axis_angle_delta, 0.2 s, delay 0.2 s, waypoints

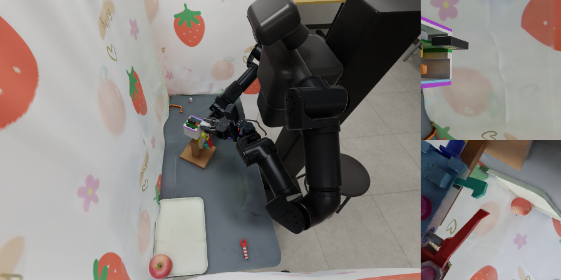R 289 -42 137, 55 83 -1, -42 28 86, 43. L 292 20 266, 81 -52 -25, -54 -84 0, 34. Camera 323 575 956, -5 -56 -83, -100 10 0

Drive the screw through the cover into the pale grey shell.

right position: -0.2 0.1 -0.1; rotation: -0.25 -0.58 -0.77 0.2; gripper: 3.9
left position: 0.0 0.0 0.0; rotation: 0.98 -0.14 -0.15 0.4; gripper: 0.0
